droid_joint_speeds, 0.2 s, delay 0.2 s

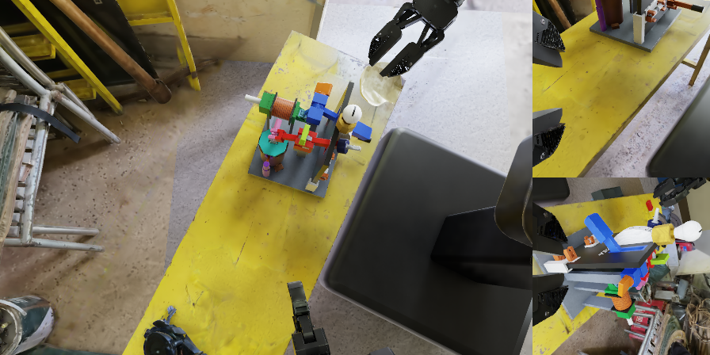R joints -41 -96 92 -128 -42 -17 15, 268 -175 198, 33 80 -50, 92 -38 0, 21. L joints 117 68 73 -128 -45 -20 -8, 223 323 138, 35 -46 -82, -49 65 -58, 48. Camera 314 268 913, 9 -18 -98, -90 -44 0

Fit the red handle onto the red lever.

[0.00, 0.00, 0.00, 0.00, 0.00, 0.00, 0.00, 0.74, 0.03, 0.06, 0.03, 0.15, -0.15, 0.02, -0.27, 0.42]
